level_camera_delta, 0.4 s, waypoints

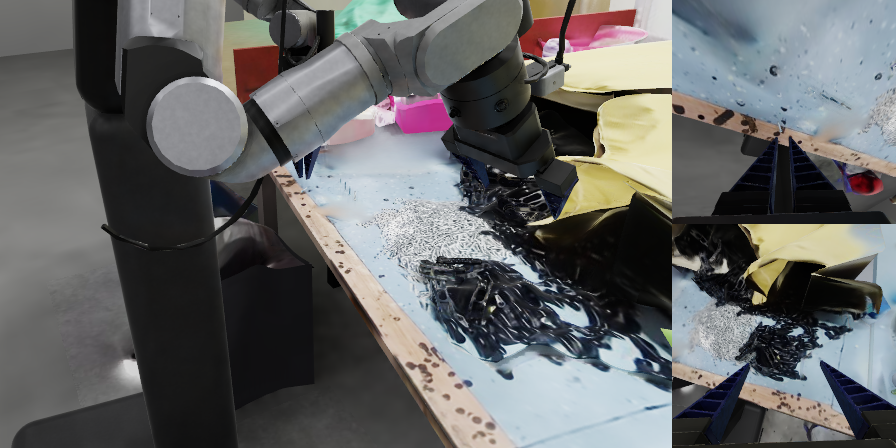R 228 341 670, 45 81 36, 62 0 -78, 103. L -62 518 1112, 5 99 -16, 77 -14 -62, 17. Camera 556, 0 50 87, 100 0 0

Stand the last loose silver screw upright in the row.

L500514504474479536501
